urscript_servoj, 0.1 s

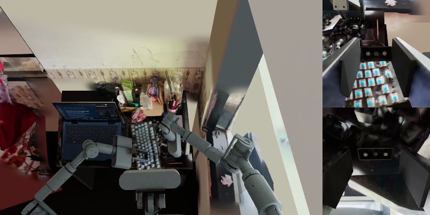R joints 15 96 19 -44 40 97 -41, 528 -148 27, 0 -34 -94, 100 -1 0, 55. L joints -155 -73 136 -100 -64 62 49, 459 54 119, -1 -81 -59, -100 0 1, 35. Camera 52 -25 1397, 48 -1 -88, -3 -100 0
servoj([0.2549, 1.6788, 0.3252, -0.7666, 0.6987, 1.6886, -0.7238]) # right
rq_move(95) # right
servoj([-2.6974, -1.2750, 2.3660, -1.7408, -1.1199, 1.0861, 0.8572]) # left
rq_move(153) # left

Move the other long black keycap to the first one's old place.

servoj([0.2549, 1.6863, 0.3257, -0.7490, 0.6949, 1.6846, -0.7243]) # right
rq_move(93) # right
rq_move(173) # left
